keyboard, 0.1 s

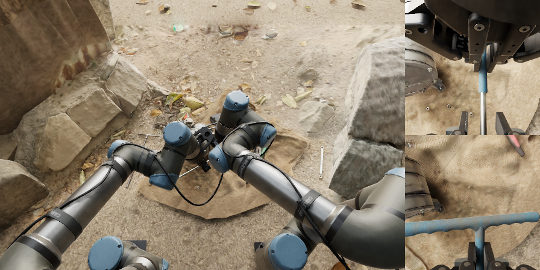R 55 875 480, -14 99 -9, 58 0 -81, 11. L -4 865 440, 27 95 17, 58 -2 -81, 34. Camera 1110, -1 83 55, 100 1 0

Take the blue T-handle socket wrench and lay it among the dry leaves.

R> x11 L> x3
